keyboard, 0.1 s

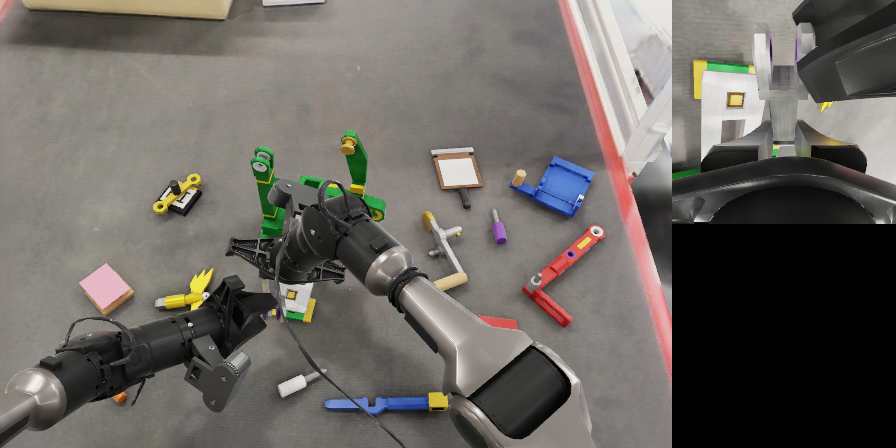R -92 700 387, -44 89 15, -90 -43 -5, 18. L -101 680 314, 70 50 51, 39 -87 32, 39. Camera 795, 0 83 56, 100 0 0

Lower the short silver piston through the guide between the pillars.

R> x18 L> d2 f2 w2 x1
